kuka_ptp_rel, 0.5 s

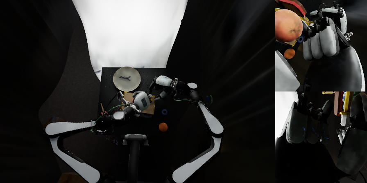R joints -26 -72 100 -74 53 42, 459 -89 120, -60 72 -34, -77 -64 0, 35, tips 40 101 69, 43 43 78, 23 76 1, 39 72 -12, 53 71 -25. L joints 7 -65 34 69 32 31, 402 17 160, 8 0 -100, 56 -83 5, 49, tips 33 -109 77, 36 -38 86, 15 -76 10, 30 -76 -4, 44 -76 -15. Camera 64 6 1184, 37 0 -93, 3 -100 1

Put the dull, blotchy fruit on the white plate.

R: GRIP(31.9)
L: PTP_REL {A1 0.94, A2 5.11, A3 23.27, A4 9.07, A5 -39.75, A6 -0.58}
L: GRIP(0.0)
